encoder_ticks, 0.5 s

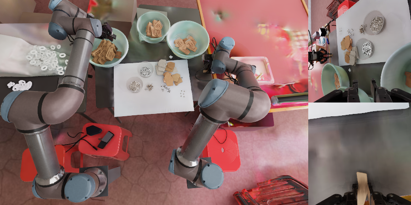R joints 64 -53 91 -127 -90 72, 656 -471 13, -1 0 -100, 99 -12 -1, 20. L joints 82 -45 51 -94 -135 2, 771 147 258, -10 -70 -70, 9 70 -71, 25. Camera 108 -6 1108, 29 -6 -95, -8 -100 4
2779,1445,3079,602,1030,2864,20,2985,1531,2628,975,512,2066,25

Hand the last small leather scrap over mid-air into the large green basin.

2779,1431,3073,619,1030,2864,15,2985,1531,2628,975,512,2066,25
